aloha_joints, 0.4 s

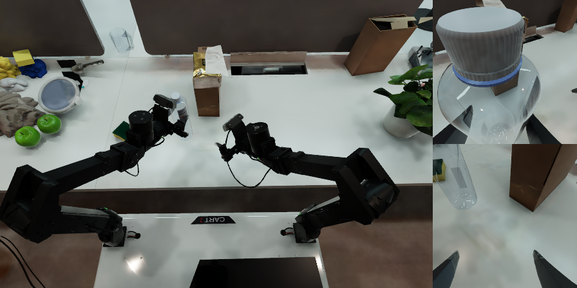R joints 35 83 31 19 -4 -4, 310 -64 103, 64 57 -52, 66 -75 0, 84. L joints -28 74 35 23 3 2, 357 100 179, 81 -50 -32, -53 -85 1, 53. Camera -156 -20 835, 51 -1 -86, -2 -100 0
[-0.492, 1.293, 0.605, 0.406, 0.054, 0.044, 0.62, 0.609, 1.442, 0.538, 0.330, -0.075, -0.073, 0.99]

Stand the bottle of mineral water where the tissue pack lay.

[-0.586, 1.318, 0.571, 0.468, 0.006, 0.040, 0.42, 0.609, 1.446, 0.539, 0.322, -0.080, -0.076, 1.00]
